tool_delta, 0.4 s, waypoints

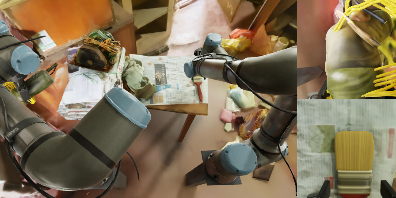R 294 903 653, 0 100 0, 100 0 4, 76. L -539 633 382, -25 95 -18, -59 0 80, 77. Camera 931, -2 87 49, 100 2 0

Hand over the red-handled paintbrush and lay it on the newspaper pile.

R499500515500500500501 L500500500500500500459
